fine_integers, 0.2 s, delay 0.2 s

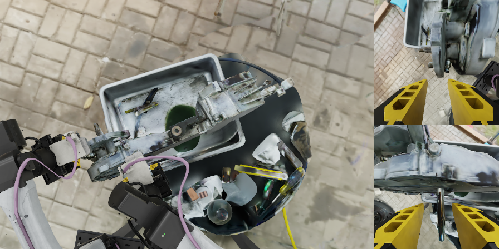R 237 161 237, 49 33 -81, 56 -83 0, 51. L 263 342 263, 30 -30 -90, -82 -57 -9, 36. Camera 241 48 1193, 14 2 -99, 15 -99 0
23710,16106,23681,-27045,-8374,-8780,5060,26287,34173,26285,26008,-13959,6339,3605

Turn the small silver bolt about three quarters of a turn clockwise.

23954,15953,22507,-27070,-8655,-8421,4969,26372,33830,26106,25964,-13992,6114,3638
